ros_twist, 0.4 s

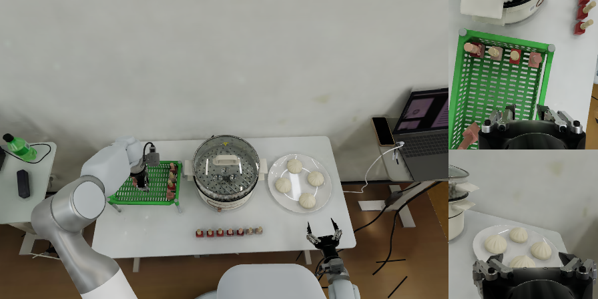R 389 -383 174, 95 -2 -32, 7 -96 25, 90. L 537 328 227, 0 0 -100, -99 -11 0, 38. Camera 76 37 1348, 49 -3 -87, -3 -100 1

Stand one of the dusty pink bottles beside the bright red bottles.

right_twist: {linear: {x: 0.000, y: 0.000, z: 0.000}, angular: {x: 0.00, y: 0.00, z: 0.00}}
right_gripper: {position: 0.090}
left_twist: {linear: {x: 0.062, y: 0.083, z: 0.006}, angular: {x: 0.00, y: 0.01, z: 0.03}}
left_gripper: {position: 0.038}
